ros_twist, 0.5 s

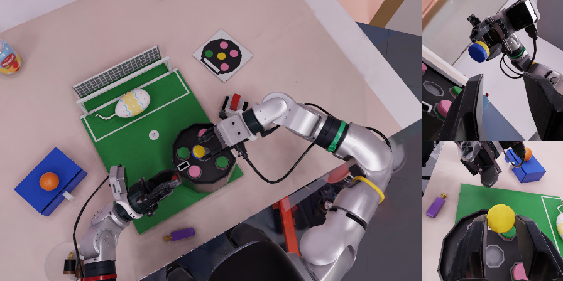R 295 -68 186, 14 88 -45, 97 -3 23, 26. L 279 14 172, -1 -94 34, -69 25 67, 35. Camera 93 36 915, 27 -17 -95, -52 -85 0

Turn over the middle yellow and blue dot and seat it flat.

right_twist: {linear: {x: 0.014, y: -0.002, z: -0.044}, angular: {x: -0.64, y: 0.26, z: -0.01}}
right_gripper: {position: 0.000}
left_twist: {linear: {x: 0.000, y: 0.000, z: 0.000}, angular: {x: 0.00, y: 0.00, z: 0.00}}
left_gripper: {position: 0.037}
